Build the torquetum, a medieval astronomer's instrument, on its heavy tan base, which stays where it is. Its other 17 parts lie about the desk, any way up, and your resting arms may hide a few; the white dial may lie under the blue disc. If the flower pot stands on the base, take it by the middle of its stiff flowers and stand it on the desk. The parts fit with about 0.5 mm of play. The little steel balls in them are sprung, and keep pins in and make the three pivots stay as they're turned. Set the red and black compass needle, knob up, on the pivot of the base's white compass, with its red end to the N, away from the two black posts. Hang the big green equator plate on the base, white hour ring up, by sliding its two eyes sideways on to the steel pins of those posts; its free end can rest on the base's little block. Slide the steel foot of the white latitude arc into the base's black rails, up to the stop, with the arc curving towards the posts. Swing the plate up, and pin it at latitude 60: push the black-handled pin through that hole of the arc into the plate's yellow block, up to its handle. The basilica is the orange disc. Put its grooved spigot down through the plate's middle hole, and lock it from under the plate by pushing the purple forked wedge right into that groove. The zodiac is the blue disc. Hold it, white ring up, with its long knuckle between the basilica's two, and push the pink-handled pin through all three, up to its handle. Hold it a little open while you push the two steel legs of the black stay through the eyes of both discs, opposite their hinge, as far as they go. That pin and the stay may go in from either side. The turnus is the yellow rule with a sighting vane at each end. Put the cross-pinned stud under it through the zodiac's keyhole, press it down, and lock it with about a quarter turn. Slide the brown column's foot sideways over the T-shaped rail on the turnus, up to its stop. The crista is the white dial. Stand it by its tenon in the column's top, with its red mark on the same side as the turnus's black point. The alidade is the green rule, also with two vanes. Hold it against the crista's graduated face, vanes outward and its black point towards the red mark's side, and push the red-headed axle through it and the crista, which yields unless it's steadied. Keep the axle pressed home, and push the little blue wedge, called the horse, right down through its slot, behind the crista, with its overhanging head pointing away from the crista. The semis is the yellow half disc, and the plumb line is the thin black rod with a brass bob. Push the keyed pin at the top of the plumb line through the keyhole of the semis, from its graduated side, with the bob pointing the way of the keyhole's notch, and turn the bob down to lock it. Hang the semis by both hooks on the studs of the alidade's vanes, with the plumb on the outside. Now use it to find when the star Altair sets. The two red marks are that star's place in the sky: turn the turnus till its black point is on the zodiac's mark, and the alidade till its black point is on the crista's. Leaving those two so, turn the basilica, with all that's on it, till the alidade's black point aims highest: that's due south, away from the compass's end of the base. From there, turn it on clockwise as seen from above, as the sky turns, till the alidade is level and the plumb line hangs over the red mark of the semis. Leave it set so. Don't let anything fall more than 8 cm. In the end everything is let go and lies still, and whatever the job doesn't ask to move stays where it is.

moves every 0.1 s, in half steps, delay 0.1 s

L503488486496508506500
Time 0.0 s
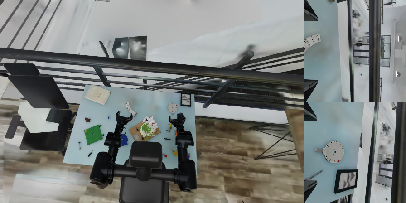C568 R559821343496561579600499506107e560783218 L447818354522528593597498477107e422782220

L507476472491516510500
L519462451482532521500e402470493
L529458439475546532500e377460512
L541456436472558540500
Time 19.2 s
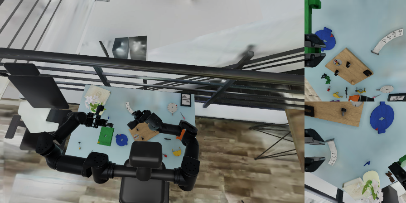C568 R465797338454584530443446562026e567755285 L422800316555583499582445486012e363718258

R472382563548486504500 L578400544488476460490
R472380559548488504500 L572402542489482464490
R469378549548486504500 L563414535494488470490
R467376544548484504500 L553426530496492478490
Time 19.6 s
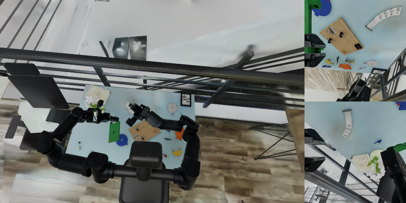C568 R461776350450570550441430539026e567748290 L436783323574567501567426504012e364719261

R467374537548482504500 L537446521499496485490e506514511
R465372532548482504500 L527460516500498489490e505514509
R464370524550482503500 L513480508
R462368513550482503500 L506490504
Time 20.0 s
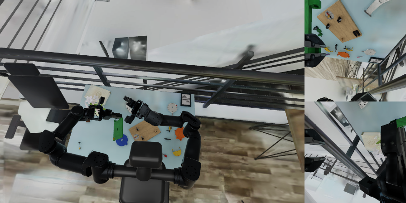C568 R453748358439546565441419501026e567738295 L444772327581558503558419508012e365721262

R460370500551480501500 L501494504
R459372491551476501500 L501494504
R458374477553474500500 L501494504
R460376472555474499500 L501494504
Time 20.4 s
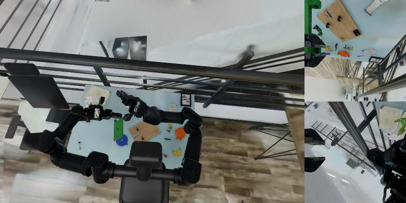C568 R445723357428520566445425463026e566728299 L444772327581558503558419508012e365721263

R457382456557472499500 L501494504
R458388447556470497500 L501496504
R457398428557468494500
R458404417561466493500
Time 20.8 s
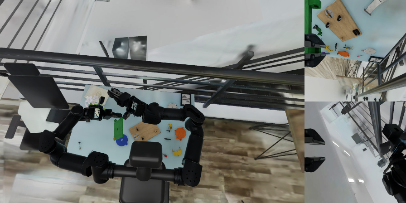C568 R436699347415496552457448426026e566717301 L444771327582558503557419508012e365721263

R460424400564462490500
R465438389567460486500
R473468382569458484500
R480486384568458482500
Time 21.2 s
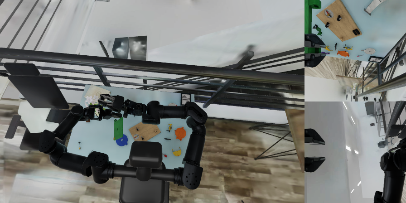C568 R428685325403485521480492402026e566706301 L445771327582558503557418508012e365721263

R490520389566458476500
R500534394567460474500
R512562409566462470500
R519576417565462468500
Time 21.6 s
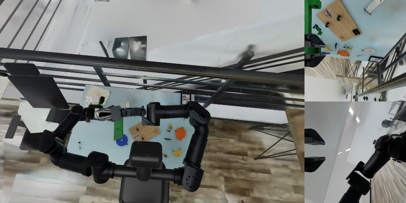C568 R427690302401500485514540409026e567696300 L445771327582558503557418508012e365721263

R530596436564466466500
R537604449564468466500
R545616471559470464500
R548618487557472465500
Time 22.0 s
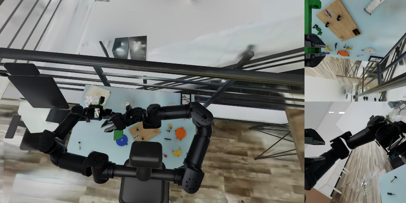C568 R434710289411534469547568443026e568688298 L445771327582558503557418508012e365721263

R551618507556478465500e502486495
R555618517552482467500e502490495
R552614526544486469500
R552612532542486470500
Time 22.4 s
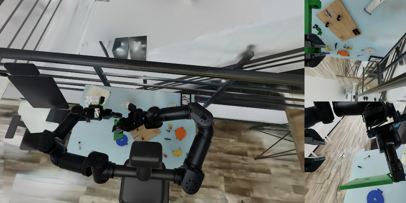C568 R445735291428566476570569480026e568684297 L445771327582558503557418508012e365721263

R542596528534490477500
R533582522526492482500
R521560516517496488500
R512542510510498492500
